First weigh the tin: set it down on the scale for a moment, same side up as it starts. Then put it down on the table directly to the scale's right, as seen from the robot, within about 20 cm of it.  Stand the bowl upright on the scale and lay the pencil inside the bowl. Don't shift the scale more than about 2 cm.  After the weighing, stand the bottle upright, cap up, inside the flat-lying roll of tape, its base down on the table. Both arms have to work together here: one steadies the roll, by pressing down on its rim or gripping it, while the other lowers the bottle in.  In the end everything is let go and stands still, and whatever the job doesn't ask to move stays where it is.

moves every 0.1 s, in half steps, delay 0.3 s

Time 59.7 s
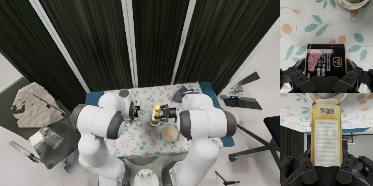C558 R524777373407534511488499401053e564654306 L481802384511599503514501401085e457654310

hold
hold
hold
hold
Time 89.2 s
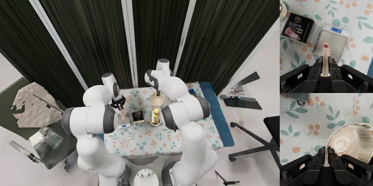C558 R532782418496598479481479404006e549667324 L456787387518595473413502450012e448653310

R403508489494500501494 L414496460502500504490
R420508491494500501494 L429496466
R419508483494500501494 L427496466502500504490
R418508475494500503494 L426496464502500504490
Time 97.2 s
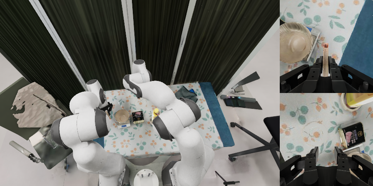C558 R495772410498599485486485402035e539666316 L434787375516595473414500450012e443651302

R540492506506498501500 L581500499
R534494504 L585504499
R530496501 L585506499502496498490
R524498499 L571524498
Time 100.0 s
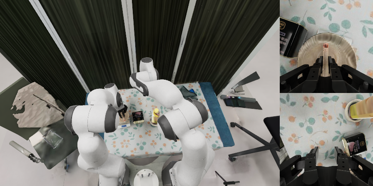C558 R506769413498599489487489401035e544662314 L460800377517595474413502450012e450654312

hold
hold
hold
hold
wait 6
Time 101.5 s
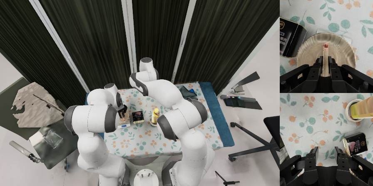C558 R506769413498599489487489401035e543662315 L460800377517595474413502450012e450654312

hold
hold
hold
hold
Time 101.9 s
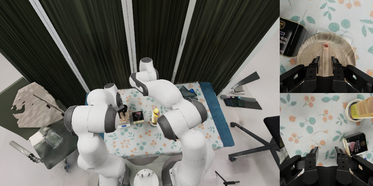C558 R506769413498599489487489401035e543662315 L460800377517595474413502450026e450654312

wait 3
L500476502
L500454502
L500418500
L498388496
L493386493
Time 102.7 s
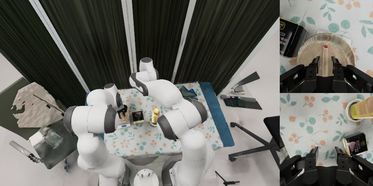C558 R506769413498599489487489401035e543662315 L460799377517595475413502450026e450653310

L491394495
L489420495
L489444495495498506500
L486470496493498505500
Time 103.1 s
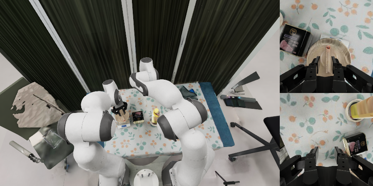C558 R506769413498599489487489401035e543662315 L461787377519595476413504451026e447650301

L486486498493498505500
L486494498493500505500
L486496500493500505500
L486496500493500505500
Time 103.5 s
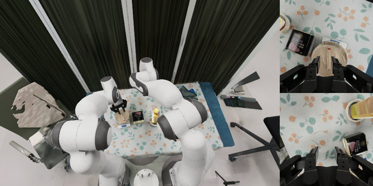C558 R506769413498599489487489401035e543662315 L461778377519595477413506451026e446649294

L486496500493500505500
L488496503495498506500
L491498505
L496500504
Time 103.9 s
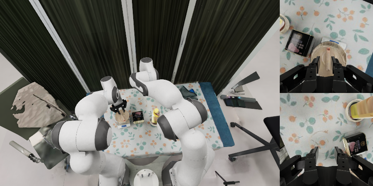C558 R506769413498599489487489401035e543662315 L461778376519595476413505451026e446649293

L498504504
L498506502
L500506502
L500504500
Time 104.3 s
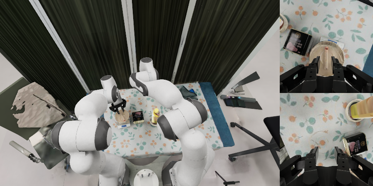C558 R506769413498599489487489401035e543662315 L460777376517595475413502450026e445649294

hold
hold
hold
hold
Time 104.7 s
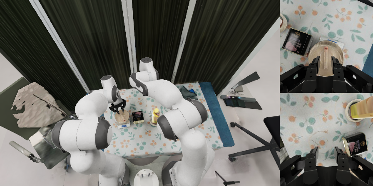C558 R506769413498599489487489401035e543662315 L459778377517595474414502450026e446649294

hold
hold
hold
hold
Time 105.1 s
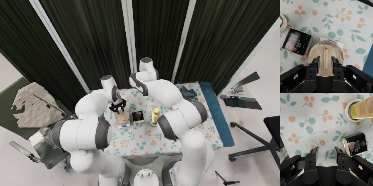C558 R506769413498599489487489401035e543662315 L459778377517595474414502450026e446649295

hold
hold
hold
hold
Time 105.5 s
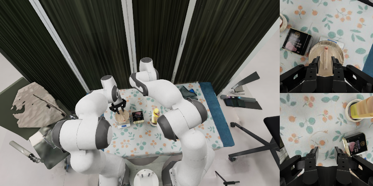C558 R506769413498599489487489401035e543662315 L460778377517595474413502450026e446649295

hold
hold
hold
hold
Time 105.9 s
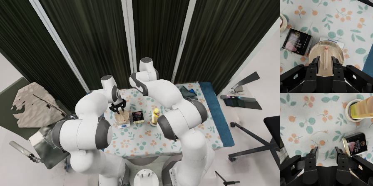C558 R506769413498599489487489401035e543662315 L460778377517595474413502450026e446649295

done
